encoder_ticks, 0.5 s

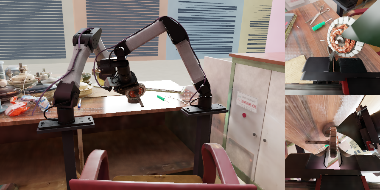R joints 72 119 88 -65 37 -18, 211 -27 87, 55 -27 -79, 83 11 54, 30. L joints -30 133 91 -58 69 101, 270 -19 35, -53 -77 -36, -82 57 -1, 0. Camera -891 276 375, 92 -29 -27, -30 -96 1
2864,3397,3049,1308,2472,1842,30,1701,3560,3083,1390,2828,3194,0

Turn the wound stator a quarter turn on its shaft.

2864,3396,3049,1307,2474,1843,60,1704,3564,3093,1370,2787,3197,0
